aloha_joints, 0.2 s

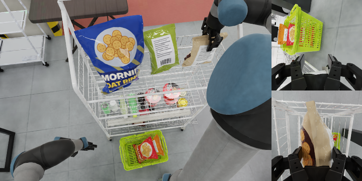R joints -204 -63 86 -108 -92 65, 626 -396 1029, -10 0 -99, -99 -2 10, 60. L joints -165 43 35 -130 -138 210, 374 301 200, -20 -82 -53, -15 56 -81, 50. Camera 152 1 1651, 42 -7 -91, -15 -99 1
[-2.877, 0.751, 0.605, -2.272, -2.413, 3.661, 0.59, -3.567, -1.096, 1.509, -1.891, -1.614, 1.130, 0.71]

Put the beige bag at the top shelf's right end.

[-2.877, 0.751, 0.605, -2.272, -2.413, 3.661, 0.59, -3.568, -1.097, 1.518, -1.902, -1.614, 1.129, 1.00]
